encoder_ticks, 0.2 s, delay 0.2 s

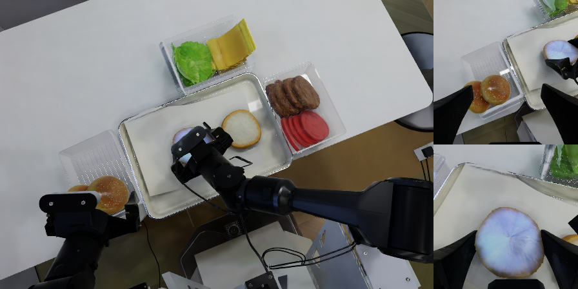R joints 59 104 -63 -52 29 80, 296 41 43, 59 23 -78, 35 -94 -1, 91. L joints -9 52 -46 -6 52 11, 232 228 170, 56 -12 -82, -31 -95 -7, 99. Camera 162 27 756, 17 -6 -98, -34 -94 0
2715,3234,1333,1460,2381,2954,91,1947,2641,1530,1975,2643,2174,99

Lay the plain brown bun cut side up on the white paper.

2716,3260,1348,1395,2355,3020,80,2001,2698,1468,1939,2731,2225,100
